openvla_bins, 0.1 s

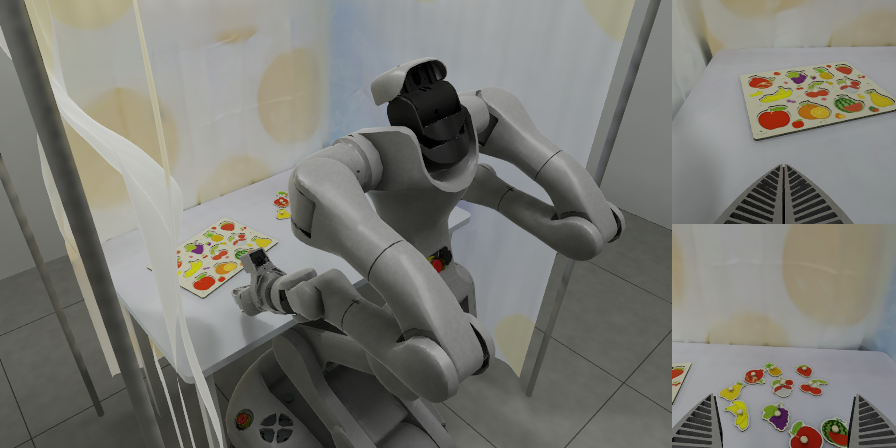R 58 -131 1479, -65 -8 76, 72 -41 57, 119. L -229 161 1228, -51 11 85, 78 -36 52, 0. Base. Camera 895, 0 -83 -56

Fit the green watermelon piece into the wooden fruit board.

128 128 128 128 128 128 252 128 128 128 128 128 128 0 132 129 128
